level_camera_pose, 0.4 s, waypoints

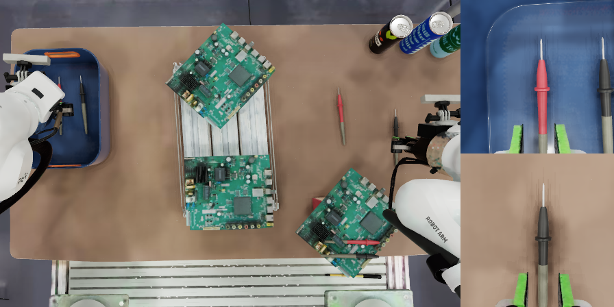R 434 810 61, -1 98 21, 100 1 1, 27. L -426 791 142, -18 95 25, 98 18 3, 25. Camera 846, 1 100 4, 100 -1 0
R608703265499598521600501501027 L394698285482595525598518503025

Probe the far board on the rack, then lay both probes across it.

R608707265500598521600500501027 L393705286482595525598518503024
